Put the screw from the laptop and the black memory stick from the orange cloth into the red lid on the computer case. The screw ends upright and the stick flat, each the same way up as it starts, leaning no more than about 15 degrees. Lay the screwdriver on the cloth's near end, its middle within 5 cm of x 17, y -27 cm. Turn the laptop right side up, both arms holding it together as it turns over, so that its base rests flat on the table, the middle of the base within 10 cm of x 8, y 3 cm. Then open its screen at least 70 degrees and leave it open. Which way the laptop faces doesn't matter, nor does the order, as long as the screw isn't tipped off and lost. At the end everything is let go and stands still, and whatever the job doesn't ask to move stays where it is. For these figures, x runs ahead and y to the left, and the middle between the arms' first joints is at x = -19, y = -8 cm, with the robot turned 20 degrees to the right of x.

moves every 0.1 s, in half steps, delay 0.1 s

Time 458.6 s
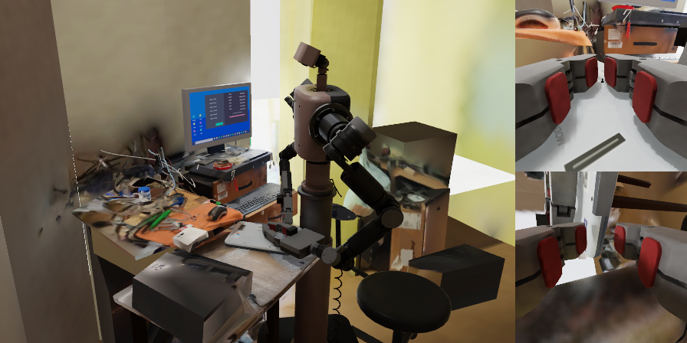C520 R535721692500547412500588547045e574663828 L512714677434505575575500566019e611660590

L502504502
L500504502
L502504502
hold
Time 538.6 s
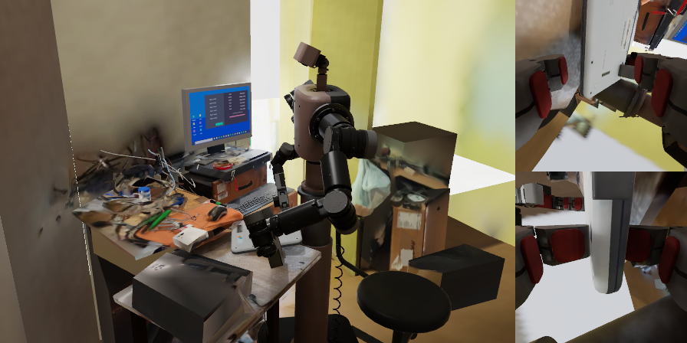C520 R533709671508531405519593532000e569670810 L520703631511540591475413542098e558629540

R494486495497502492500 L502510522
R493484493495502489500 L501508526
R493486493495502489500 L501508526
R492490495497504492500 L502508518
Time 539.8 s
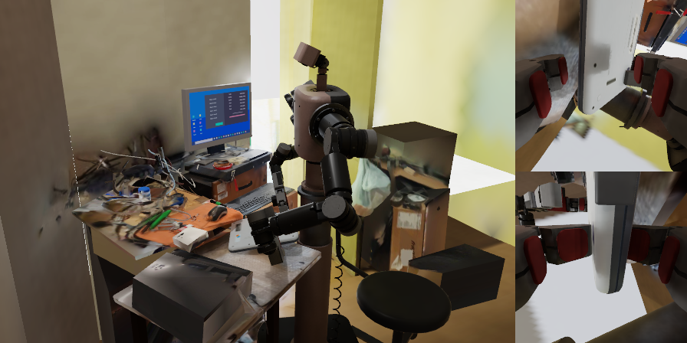C520 R532706670508527404526593528000e567670811 L520708643510540591474413542098e558633542

L501500508500500500495
L501502508500500500495
L501502508
L499502508
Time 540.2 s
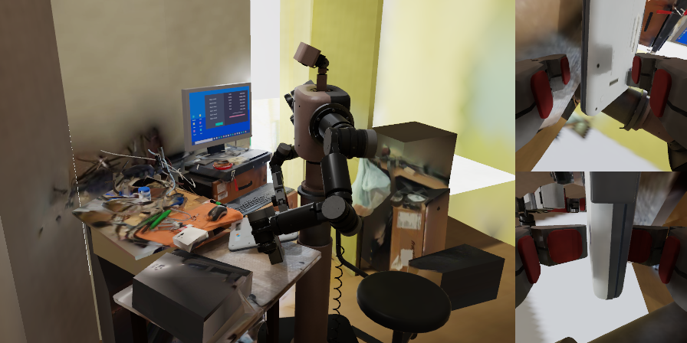C520 R532706670508527404526592528000e567670811 L520708645510540591474413542092e558634542

L501500508
L501500508
L501502506
L499502506
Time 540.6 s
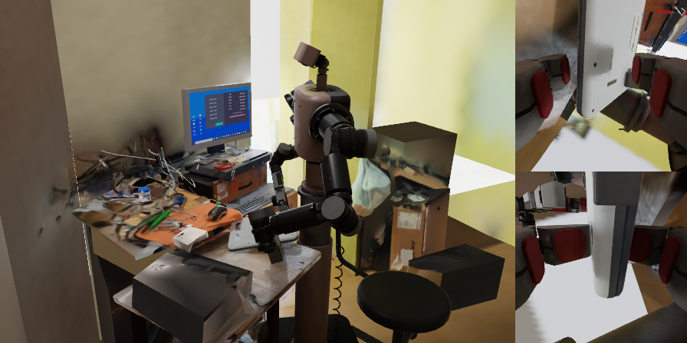C520 R532706670508527404526592528000e567670811 L520708646510540591474413542092e558634543

L499500506
L502500504
L502500504
hold
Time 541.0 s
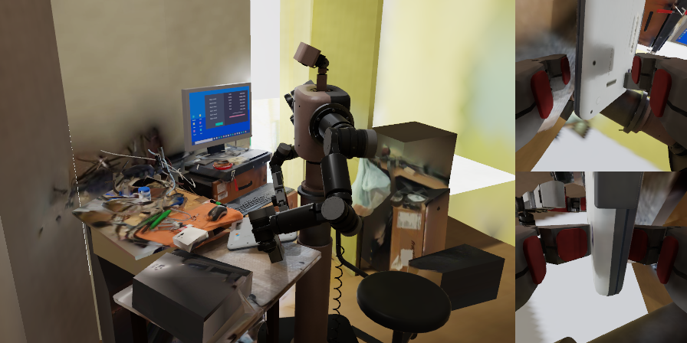C520 R532706670508527404526592528000e567670811 L520708648510540591474413542092e558634543

L500502504500500498487
L500502504500500500487
Re491500507 L500500504
Re491500507 L500500504
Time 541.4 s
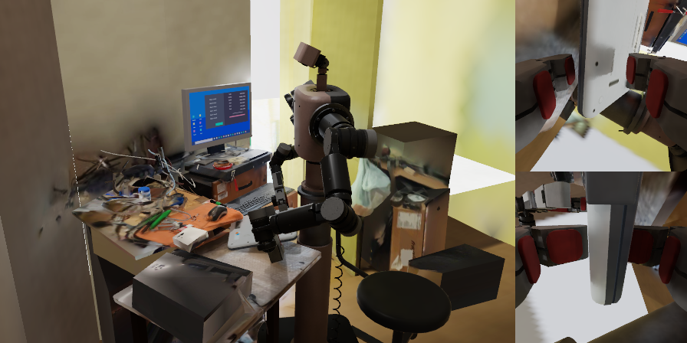C520 R532706670508526404527592528000e566670811 L520709648510540591474413542077e557635543

L500500504
L500500504
L501500506
L502500504500500498460
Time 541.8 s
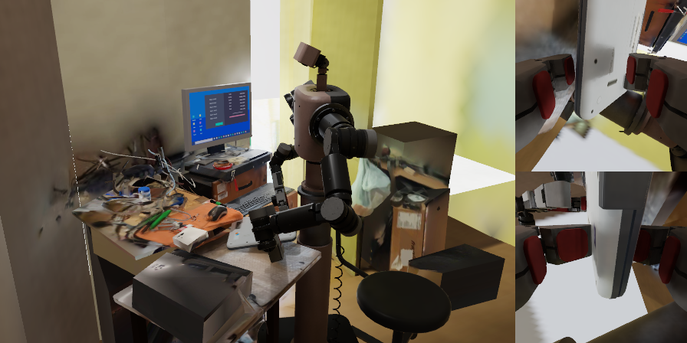C520 R532706670508527404527592528000e566670812 L520709649510541591474413542077e557635543

L500500500500500498460
L498500500500500500462
L500500500500500500465
L500500500500500500489
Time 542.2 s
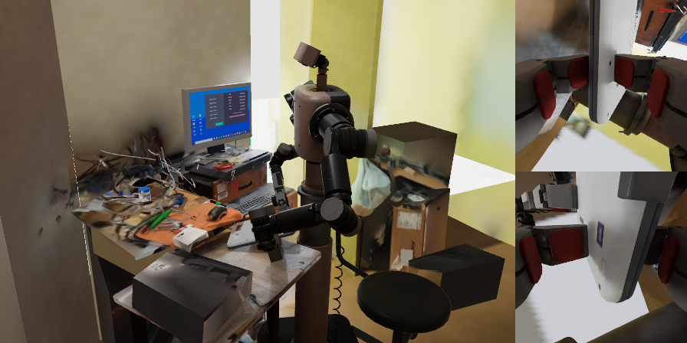C520 R532706670508527404528592528000e566670812 L520709650510540591474413542019e557635543

hold
hold
hold
hold
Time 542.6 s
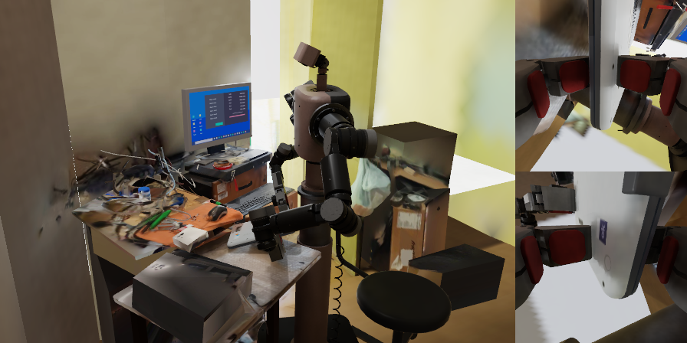C520 R532705669508526404528592527000e566670812 L521708651511539591474412541002e557635544

hold
hold
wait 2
R494496497502498496500 L503496494503496494500
R486492495505496490500 L505490490507490491500
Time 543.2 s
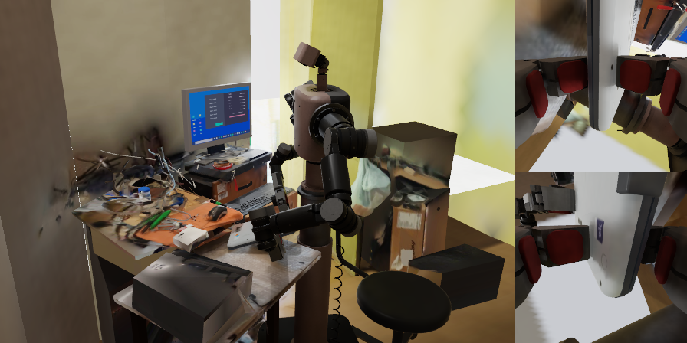C520 R532705669509526404529592528000e564670811 L521708651511539592473412540000e558635543

R477482488508496485500 L506484485514484483500
R474474483510494481500 L508478479516480478500
R477458471508496477500 L503468472515482473500
R480448464507498473500 L499460468515488469500
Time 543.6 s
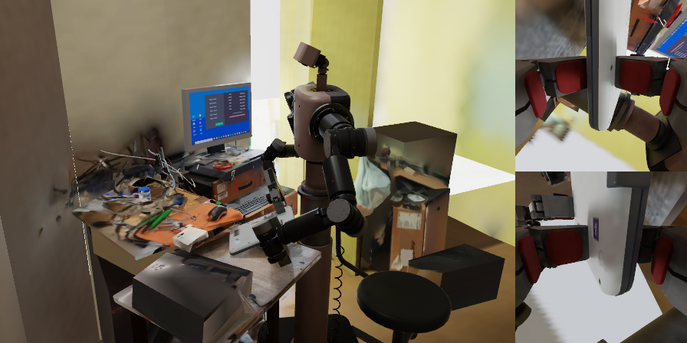C520 R529700666517530406541585535000e555672805 L522704647504529596459413528000e562636543

R487444454499498472500 L494456461513490469500
R492442447495498471500 L493456455509492469500
R493442453493498469500 L494456459508494467500
R490440461491498467500 L494454465508492467500
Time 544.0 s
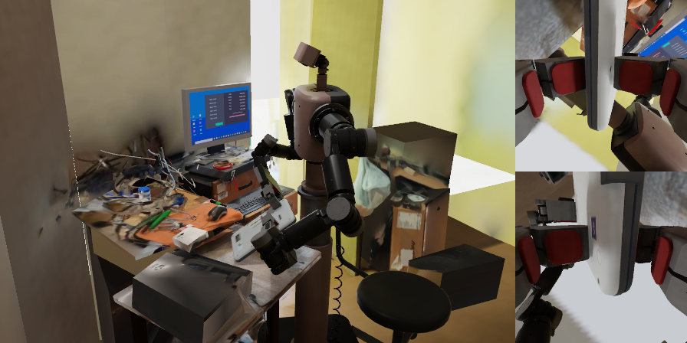C520 R526689657525526407558573536000e545671795 L521694638503519598438424517000e561634542

R488442477494500465500 L494458479510492467500
R487444489496500465500 L495460489512494465500
R487452493496500465500 L497462494512494467500
R487456493495502467500 L494466495510492467500
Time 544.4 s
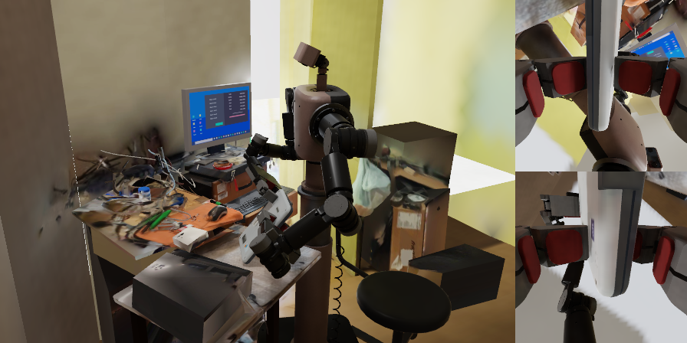C520 R524677652531514406576556533000e538669789 L520685634502511599419441508000e559632541

R487460493495502467500 L496468498508492465500
R486464495496502465500 L498472496508492465500
R485468494496506465500 L498478496508492467500
R485472494496510465500 L496480498508492467500
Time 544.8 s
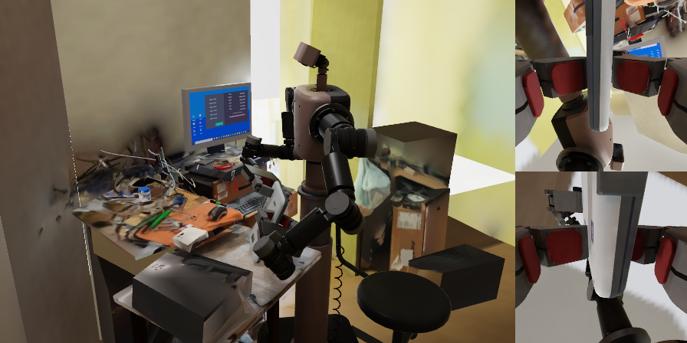C520 R521669651531503405589535530000e537668786 L519678633497505600407464499000e560629540

R484478496496512465500 L496484498508492467500
R482482496496512465500 L496488498506490466500
R481488494496512465500 L494490495506490464500e529496493
R481492494496514465500 L497494494506490464500e531500495
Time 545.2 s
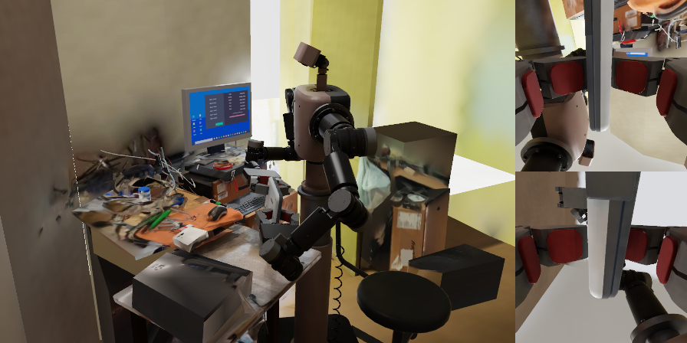C520 R518665650523493403597513522000e543670786 L518675632491502600401486492000e562627538

R479494494498514466500 L490494495503488468500
R477494494500514466500e537506512 L490494495503490468500
R486496497500510482500e518504516 L496498498502494480500e518496498
R490500499502508484500 L494498497502494482500e524496499
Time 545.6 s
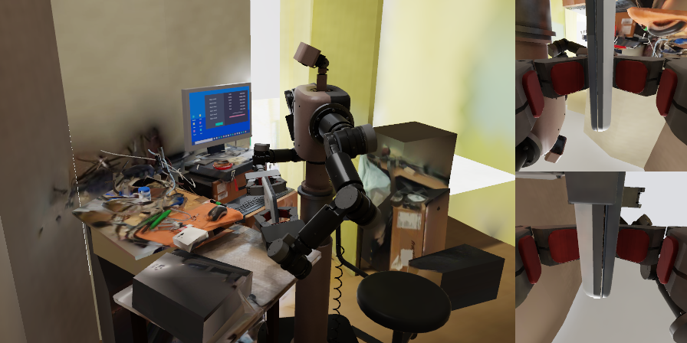C520 R512663648508487401599486510000e553671786 L516674631483502599402512483000e566624537

R478500496501512476500 L488498495503492474500
R482498496500512480500 L490498497500494478500
R482502496500512480500 L490502497500492480500
R478504496501514476500e532498503 L488504495501490474500e538500502
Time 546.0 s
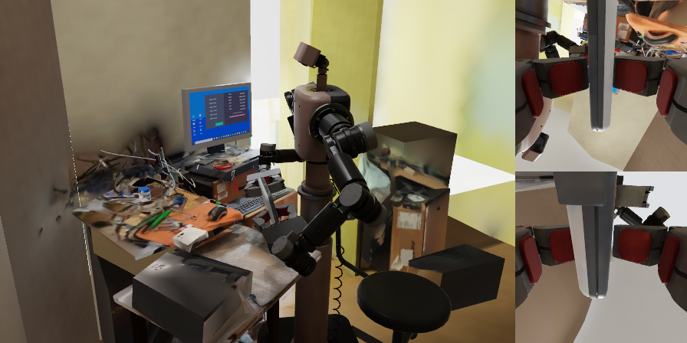C520 R508663648498487401596471501000e559671786 L514674631478504597406527478000e570621536

R482504496502510480500e521500506 L490504495500494478500
R486508497502510482500 L492506497500494480500
R480512496502514478500 L490510497499492476500
R484508496502512480500 L492510495500494478500
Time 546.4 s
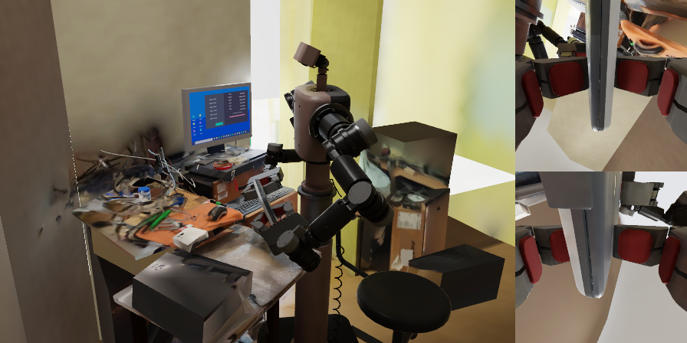C520 R505664647488489401590458493000e565670786 L512675630473507596412540473000e575620536

R486514497502510482500e522496498 L494512497500494480500
R484520498502510480500e520496500 L492516497498492478500e522500502
R488522499502510480500 L494518495498494478500
R492510497501506488500 L496510498501496486500
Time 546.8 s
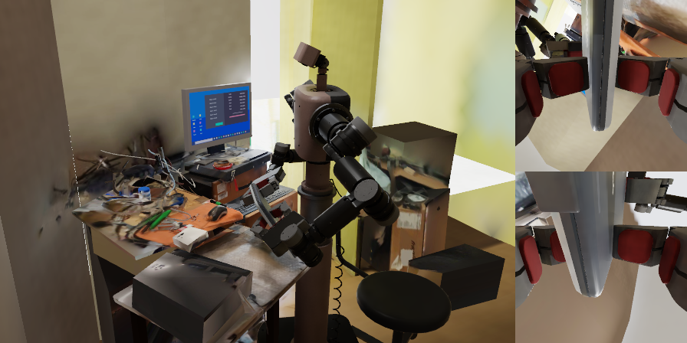C520 R501669646477495403580442484000e572668783 L510678629470514594422554467000e579619536

R492512499501506490500 L498512498501496486500
R490520499504510484500e523492492 L496518498498496482500e519510506
R490524497504510482500e527488489 L496520498498496480500e523514506
R494518499503508488500 L494512495499496486500
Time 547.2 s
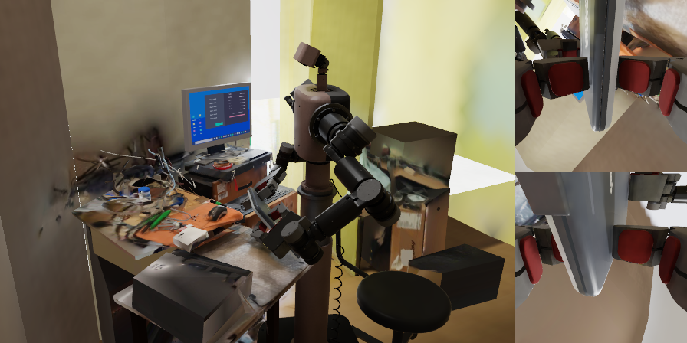C520 R499673646471500404572434478000e578666780 L509681628469518593429561465000e581619536

R492518499501508488500 L498516498500498484500
R492522499501508486500e519488488 L498520498500496482500e508512505
R492524499504510484500 L496520498500496482500e514516505
R492522499503508486500 L494518497500496484500
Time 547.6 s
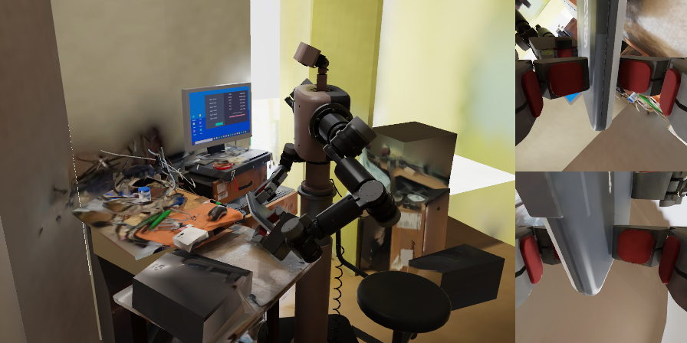C520 R498677646465505406563427473000e583663776 L508685628469522592437568462000e582620537

R492524499503506486500e507492491 L498520498500496484500
R494526499504504484500e500498498 L500522498500498484500
R498526500503502486500 L498522500498498484500e507518507
R494524499503502488500 L496522500498496484500e515522508
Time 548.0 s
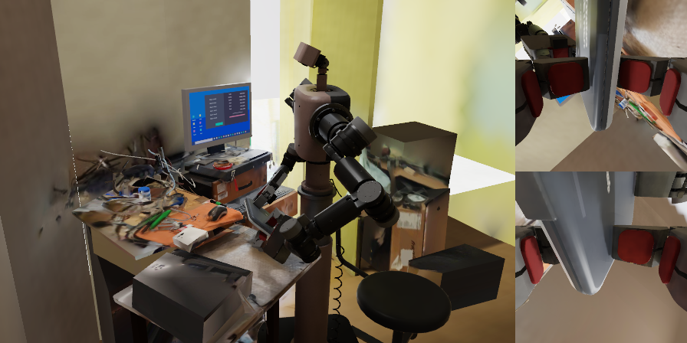C520 R496683646462512408553421468000e586660773 L508690628470527592445574461000e581621537

R494522499503502488500 L494516497499496486500
R494522501503502488500 L498518500501498488500
R494524501503502490500e486514515 L500522500501498490500
R496526500503502492500e481522524 L498522500499496490500e504514504
